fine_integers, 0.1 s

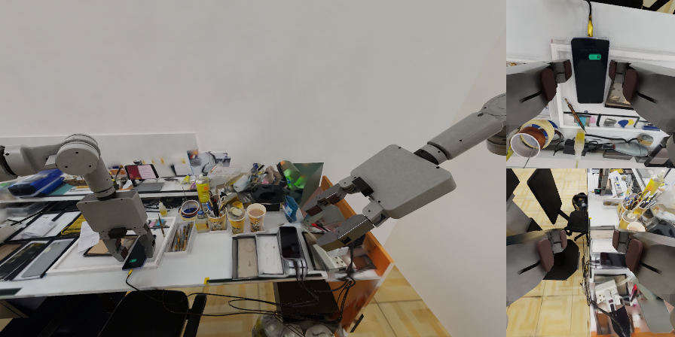R 390 -169 264, -1 71 -70, 100 1 0, 101. L 468 451 26, 0 0 -100, -13 99 0, 87. Base. Camera 53 1 635, 87 1 -49, 0 -100 -1
39044,-16905,26376,-17453,-17590,-7272,10100,46796,45108,2553,2035,-31313,38,8663,0,0,0

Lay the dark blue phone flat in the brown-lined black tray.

39032,-16915,26360,-17471,-17562,-7260,10100,46747,45049,2296,2030,-31306,67,8609,-1,1,0
